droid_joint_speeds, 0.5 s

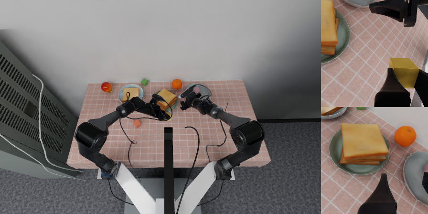R joints 25 92 -51 -9 6 -8, 380 -126 128, 67 31 -68, 58 -78 22, 55. L joints -32 91 -58 -55 43 47, 255 -4 152, 7 -71 -70, -73 -52 44, 30. Camera -194 10 976, 52 2 -85, 0 -100 -2

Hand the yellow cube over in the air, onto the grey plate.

[0.21, -0.43, 0.65, 0.62, -0.56, -0.83, 0.43, 0.00, 0.00, 0.00, 0.00, 0.00, 0.00, 0.73]
